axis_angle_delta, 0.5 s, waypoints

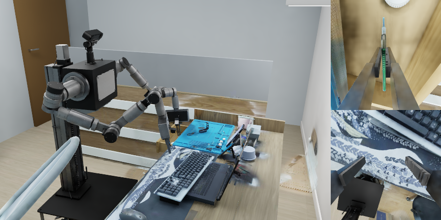R 598 -171 103, 20 6 -98, 27 -96 -1, 67. L 540 312 -39, 12 1 -99, -99 -10 -12, 7. Base. Camera 943 -1485 809, -25 90 -34, 96 27 0

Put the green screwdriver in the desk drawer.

right rotation: -0.59 -0.14 0.80 0.1; gripper: 6.7
left position: 0.0 0.0 -2.6; rotation: 0.51 0.44 -0.74 0.1; gripper: 0.0
base: 0.0 0.0 0.0
